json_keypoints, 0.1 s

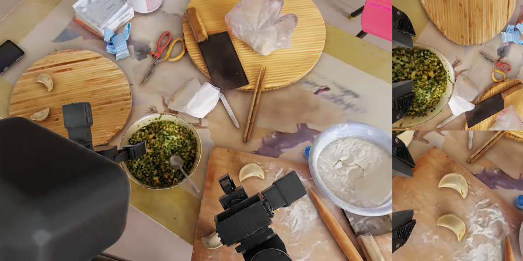R 310 -172 94, 43 7 -90, -62 -70 -35, 51. L 340 105 147, 61 -8 -79, 24 -93 28, 51. Camera 52 -149 995, 40 11 -91, 28 -96 0
{"right": {"points": [258.2, -180.8, 202.0, 331.9, -147.5, 106.5, 287.7, -196.7, 81.4]}, "left": {"points": [266.7, 114.1, 241.4, 348.6, 71.5, 156.9, 331.7, 137.7, 137.0]}}

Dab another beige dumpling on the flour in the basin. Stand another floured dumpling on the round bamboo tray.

{"right": {"points": [275.0, -183.5, 202.3, 345.5, -150.7, 104.0, 298.5, -199.9, 80.3]}, "left": {"points": [254.0, 92.5, 241.5, 332.3, 44.1, 156.6, 320.6, 112.1, 137.2]}}
